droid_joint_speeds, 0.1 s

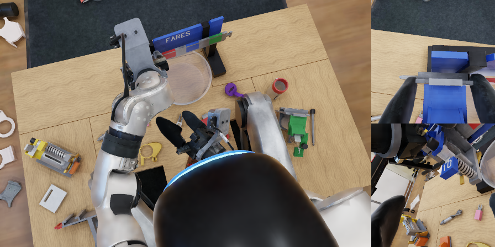R joints -10 -11 41 -15 57 -14 -19, 263 1 344, 91 37 -20, 8 -62 -78, 85. L joints -72 20 -33 20 -79 45 62, 409 18 356, 71 -3 -70, -3 -100 1, 58. Camera 118 34 942, 21 -9 -97, -38 -92 0

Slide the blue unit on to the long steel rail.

[0.00, 0.00, 0.00, 0.00, 0.00, 0.00, 0.00, 0.00, 0.01, -0.02, -0.02, 0.00, 0.04, -0.06, -0.03, 0.80]
